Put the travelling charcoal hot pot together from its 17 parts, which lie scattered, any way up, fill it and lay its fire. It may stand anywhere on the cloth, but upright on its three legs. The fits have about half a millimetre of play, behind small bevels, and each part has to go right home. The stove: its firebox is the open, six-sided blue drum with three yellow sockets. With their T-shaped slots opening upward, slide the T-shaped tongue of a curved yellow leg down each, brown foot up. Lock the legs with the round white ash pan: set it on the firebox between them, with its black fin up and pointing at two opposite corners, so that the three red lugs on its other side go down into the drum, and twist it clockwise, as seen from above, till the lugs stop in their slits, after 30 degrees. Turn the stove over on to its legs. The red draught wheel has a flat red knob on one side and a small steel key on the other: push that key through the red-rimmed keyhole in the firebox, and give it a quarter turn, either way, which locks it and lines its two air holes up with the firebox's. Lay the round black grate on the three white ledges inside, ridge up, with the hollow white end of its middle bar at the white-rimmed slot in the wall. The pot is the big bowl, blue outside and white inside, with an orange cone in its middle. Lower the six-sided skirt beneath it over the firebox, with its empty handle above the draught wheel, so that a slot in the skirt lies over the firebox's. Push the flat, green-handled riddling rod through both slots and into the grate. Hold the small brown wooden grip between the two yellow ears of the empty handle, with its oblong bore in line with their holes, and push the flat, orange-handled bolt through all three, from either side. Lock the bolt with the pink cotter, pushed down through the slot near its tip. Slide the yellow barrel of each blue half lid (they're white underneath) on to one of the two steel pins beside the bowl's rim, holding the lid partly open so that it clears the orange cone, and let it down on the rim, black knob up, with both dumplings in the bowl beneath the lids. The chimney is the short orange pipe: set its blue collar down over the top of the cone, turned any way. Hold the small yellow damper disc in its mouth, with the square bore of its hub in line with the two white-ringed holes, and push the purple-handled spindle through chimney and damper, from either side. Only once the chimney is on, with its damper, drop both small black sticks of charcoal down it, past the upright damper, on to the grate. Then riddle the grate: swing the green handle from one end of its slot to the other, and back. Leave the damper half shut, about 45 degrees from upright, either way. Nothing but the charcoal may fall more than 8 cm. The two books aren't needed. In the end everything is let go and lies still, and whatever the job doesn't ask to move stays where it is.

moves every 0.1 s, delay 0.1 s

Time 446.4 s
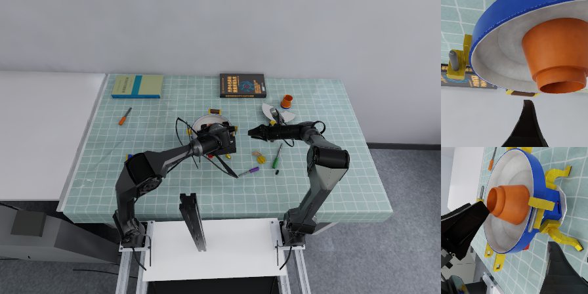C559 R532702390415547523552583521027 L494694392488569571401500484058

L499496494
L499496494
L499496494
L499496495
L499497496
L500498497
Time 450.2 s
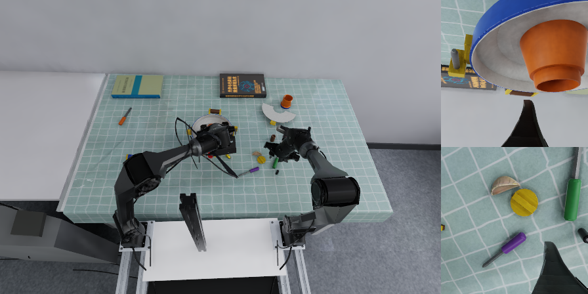C559 R560716368490598516592515464032 L494693390489571570401501483058

R508512508503502492500
R507513508503502492500
R506512508503501493500
R505510508504501494500
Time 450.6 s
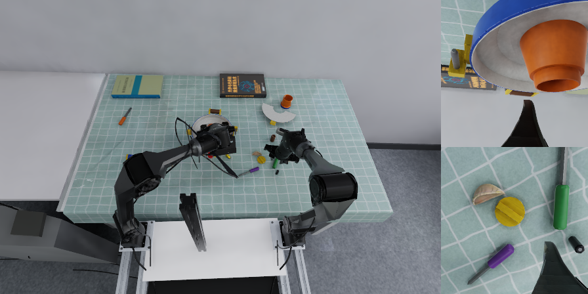C559 R562721369498599516592508461032 L494693390489571570401501483058

R504507508504501495500
R504507507504501495500
R503507507504500495500
R503507507504500495500
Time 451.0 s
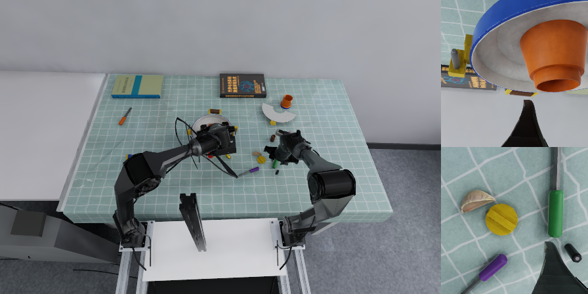C559 R564724369504599516592503460032 L494693390489571570401501483058

R501504507504499497500
R500502507503499498500
R499500507503499499500
R499500506503499499500
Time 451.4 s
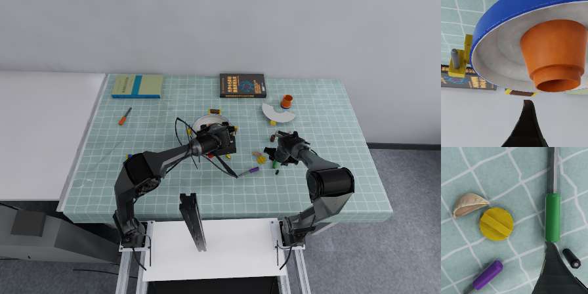C559 R565726369507598517592500460032 L494693390489571570401501483058

R499499506503499500500
R499499506503499500500
R499499506503499500500
R499499506503499500500
R499499506503499500500
R499499506503499500500
R498499506503499500500
R498499506503499500500
R499499505
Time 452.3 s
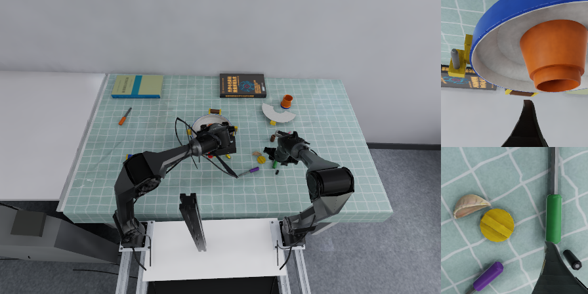C559 R565726370507598517592501460032 L494693390489571570401501483058

R500499504
R500499504
R500499504
R499499504
R499499504
R500499504
R500499504
R500499504
R499499504
R499499504
R500499503
R500499503
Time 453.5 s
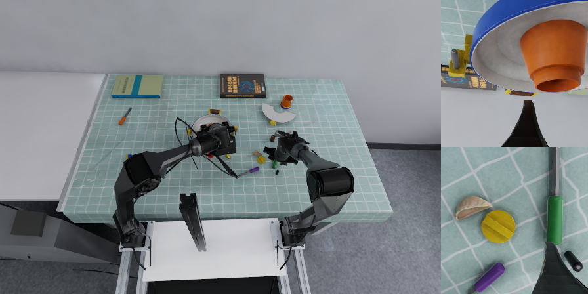C559 R564726370507598518592501460032 L494693390489571570401501483058

R500499503
R501501504503500498500
R501503505505500497500
R502506507509500495500
R503509508511500494500
R502509510513500493500
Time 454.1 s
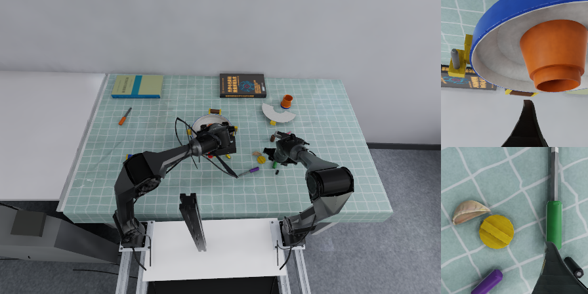C559 R565727371511597523592499460032 L494693390489571570401501483058

R501509510514499494500
R500509510512499495500
R499509510510499497500
R500510510507499498500
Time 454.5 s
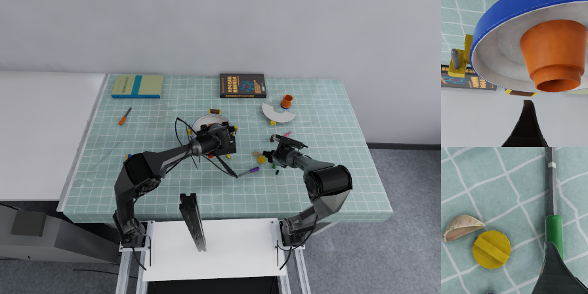C559 R567731373518592535592497460032 L494693390489571570401501483058

R501511509505500499500
R500508507503500499500
R500508506
R501507505
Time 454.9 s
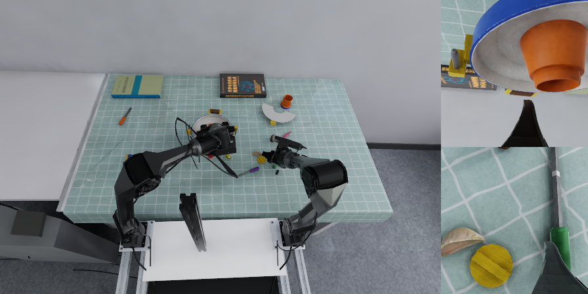C559 R567734376520590539591497460032 L494693390489571570401501483058

R500508505
R500506503
R501506503
R502507504
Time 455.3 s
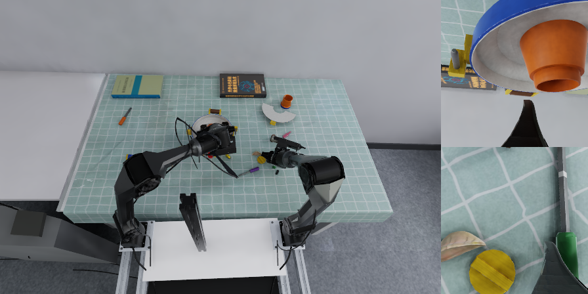C559 R567736377520590540592497461032 L494693390489571570401501483058

R502505503
R501504502
R501502502
R500502501
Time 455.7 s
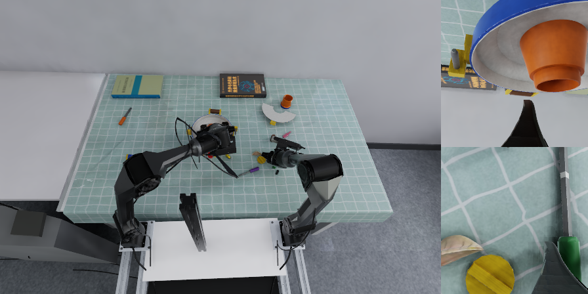C559 R568738377520589540592497461032 L494693390489571570401501483058

hold
hold
hold
R500500500500500501467
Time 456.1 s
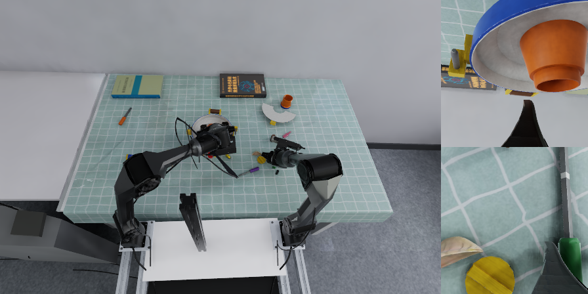C559 R568738378520589540592497460032 L494693390489571570401501483058

R500500500500500501467
R500500500500500500482
R500500500500500500485
R501500500500500500485
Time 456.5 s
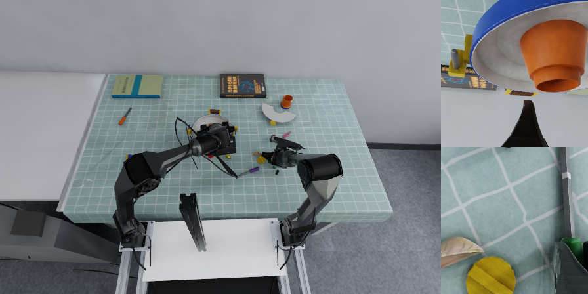C559 R568738378520589540592498460016 L494693390489571570401501483058

R500500500500500500485
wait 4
R501497500
R501494499
R500486499
R498478499
R498472500
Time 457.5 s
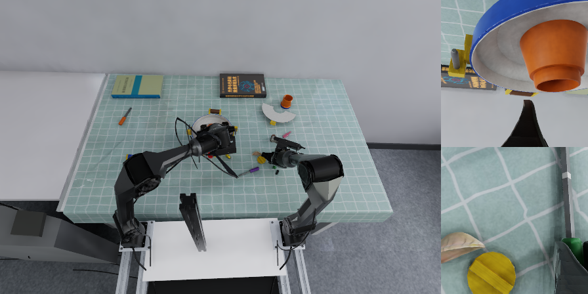C559 R567737377518590540592498462016 L494693390489571570401501483058

R498469500
R498474500
R498480500501499500490
R499487500
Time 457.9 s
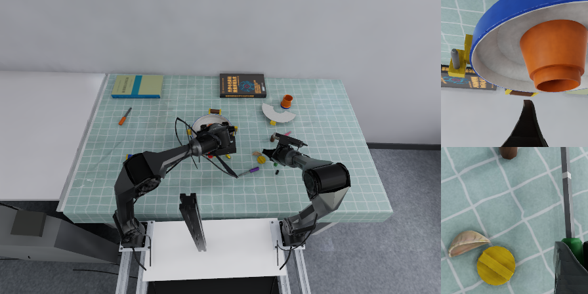C559 R567730376519590540592498460016 L494693390489571570401501483058

R499491501
R499493502
R500493503
R500493503
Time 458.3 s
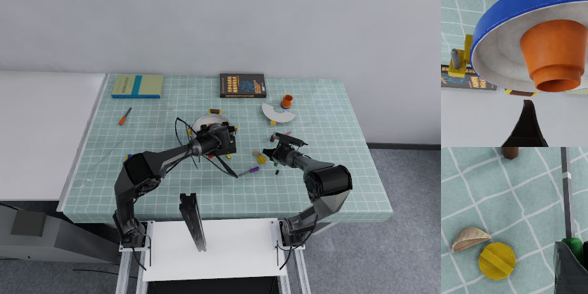C559 R567729376518590540592498462016 L494693390489571570401501483058

R500493503
R499493503
R499493503
R500495502
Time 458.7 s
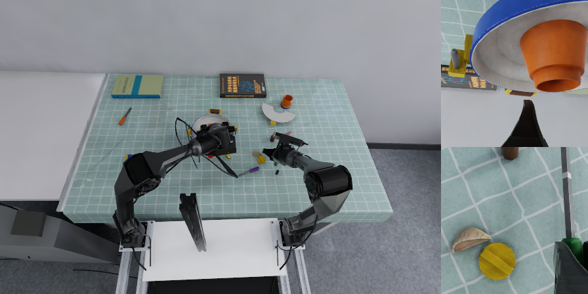C559 R567728376518590540592498461016 L494693390489571570401501483058

R500496502
R499496502
R499496502
R500496502
R500496502
R499496502
R499496502
R499496502
R500496502
R500496501
R498494498501498499490 L497500499499499499500
R495492495501496498490 L494500498498497497500
R492488486501491495490 L489500494496494493500
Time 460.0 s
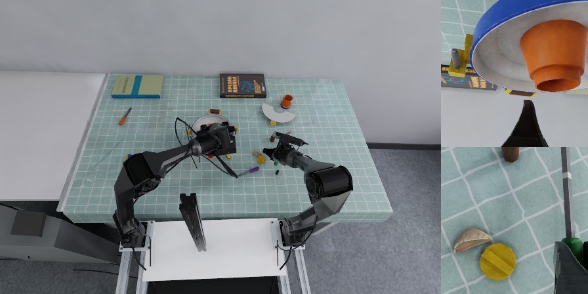C559 R567727376518590541593498462016 L494693390489571570401501483058

R490486477500487492490 L483501492493490491500
R490485470500483489490 L478503488491487488500
R491484467500481487490 L476504486490485486500
R494485468501480486490 L476504483490484485500
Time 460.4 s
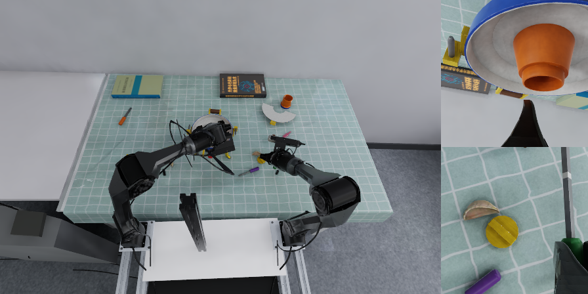C559 R562723369519588544597492476016 L490692387491576564404511474058

R497487470501480485490 L477504482490483485500
R498489480503480485490 L478504481490483485500
R497491489504480485490 L479504480490483485500
R493493501505480485490 L481503479489483485500
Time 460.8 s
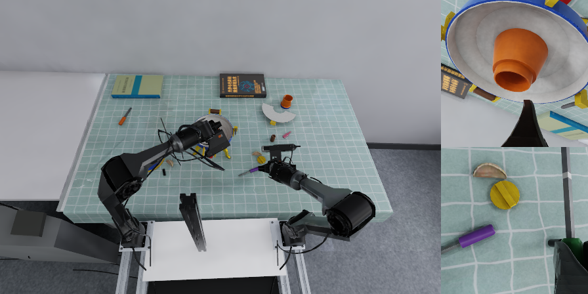C559 R560719360521584550597477498016 L483691381495584555413523456058

R490494509505480486490 L482503478489483485500
R487494513506480486490 L484502477489483485500
R485496514506480486490 L485503477489483485500
R480497514506479486490 L487502477489483485500
